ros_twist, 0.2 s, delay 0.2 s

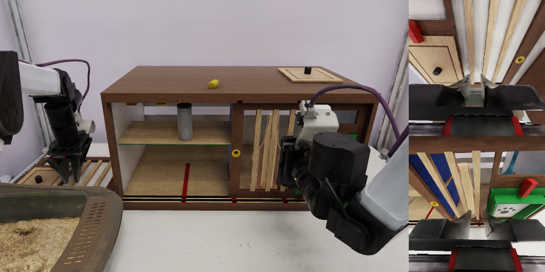R 382 -166 137, 100 2 0, 2 -100 0, 31. L 480 370 33, 16 1 -99, 3 -100 -1, 26. Camera -145 6 425, 92 2 -40, 2 -100 0

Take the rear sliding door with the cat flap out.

right_twist: {linear: {x: 0.000, y: 0.000, z: 0.000}, angular: {x: 0.00, y: 0.00, z: 0.00}}
right_gripper: {position: 0.030}
left_twist: {linear: {x: -0.004, y: -0.001, z: -0.005}, angular: {x: -0.01, y: 0.02, z: 0.00}}
left_gripper: {position: 0.026}
